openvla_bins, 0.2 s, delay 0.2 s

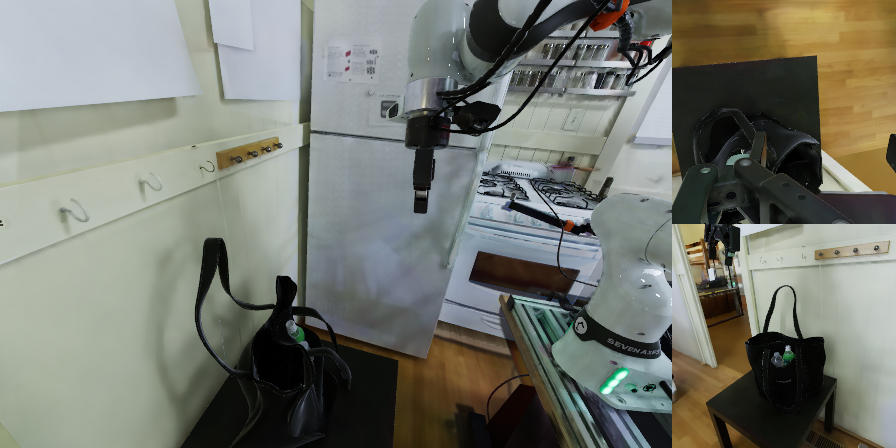R 158 -23 500, -3 99 15, -33 13 -94, 88. Camera 879, 7 -90 -44

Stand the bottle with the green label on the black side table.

95 158 121 145 119 126 255
